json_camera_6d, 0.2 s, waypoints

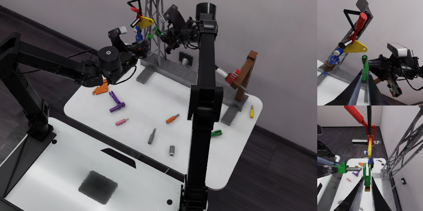R 12 -239 1251, -76 -8 64, 50 -71 50, 15. L -41 -214 1207, 57 -67 47, 60 -5 -80, 12. Camera 1233, 0 -57 -82
{"right": {"position": [0.012, -0.239, 1.251], "rotation": [-0.412, -0.701, -0.582, 0.498, -0.708, 0.501], "gripper": 0.015}, "left": {"position": [-0.041, -0.214, 1.207], "rotation": [-0.556, -0.742, -0.374, 0.602, -0.049, -0.797], "gripper": 0.012}}

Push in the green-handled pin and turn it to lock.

{"right": {"position": [0.014, -0.243, 1.251], "rotation": [-0.415, -0.707, -0.573, 0.519, -0.701, 0.488], "gripper": 0.000}, "left": {"position": [-0.052, -0.224, 1.207], "rotation": [-0.557, -0.747, -0.363, 0.615, -0.076, -0.785], "gripper": 0.000}}
